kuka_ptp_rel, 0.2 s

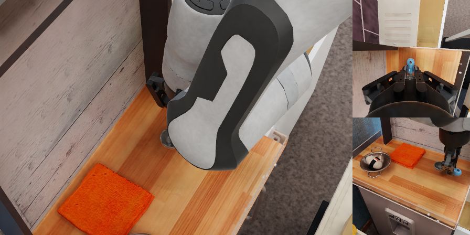R joints -4 17 -6 -154 1 179 30, 433 -83 44, 14 -5 -99, -99 -9 -14, 19. Camera 198 302 782, 28 -44 -85, -84 -54 0

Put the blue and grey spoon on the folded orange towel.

PTP_REL {A1 6.73, A2 -2.62, A3 -3.18, A4 -0.60, A5 -1.37, A6 -2.27, A7 4.95}
GRIP(0.0)
